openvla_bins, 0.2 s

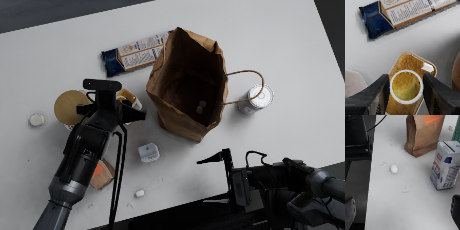R 87 182 657, -93 17 34, -12 -98 17, 99. L -141 -35 644, 4 -38 92, 100 10 -1, 35. Camera 791, 2 -17 -99

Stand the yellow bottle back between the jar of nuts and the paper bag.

123 127 132 132 135 127 255 129 127 127 130 130 127 127
